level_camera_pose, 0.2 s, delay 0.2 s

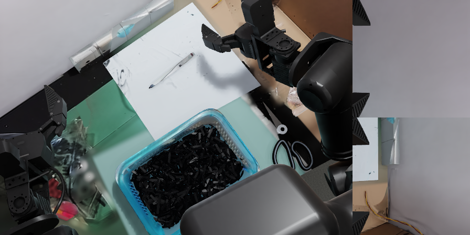R 103 875 420, -47 59 65, 81 0 59, 108. L -315 768 202, -30 31 90, 95 1 31, 108. Camera 1010, 0 98 19, 100 0 0
R526719355453559565581500559108 L421692301470531590595501531108

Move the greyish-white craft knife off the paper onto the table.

R522722351449568552565490576092
